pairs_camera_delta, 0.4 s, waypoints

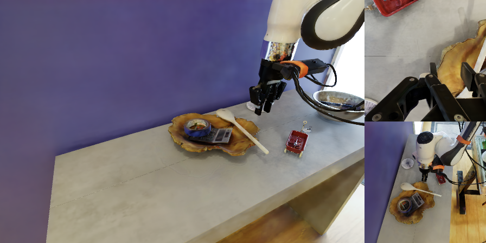R 268 -38 642, -1 84 54, -89 24 -39, 37. Camera 436, -2 -84 -54

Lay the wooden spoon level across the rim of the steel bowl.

position x=-67 y=+21 z=-20 rotation rx=-0.1 ry=+9.8 rz=+3.9 grip=-1
